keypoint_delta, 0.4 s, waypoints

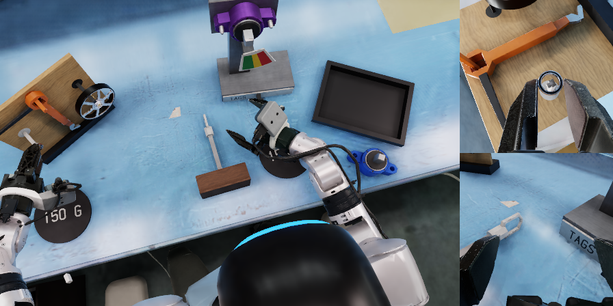R 27 661 276, -79 28 55, 56 -3 83, 82. L -374 592 174, -6 32 95, -34 89 -31, 20. Camera 720, 0 96 28, 100 0 0

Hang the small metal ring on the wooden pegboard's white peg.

L493500508502494502497506498
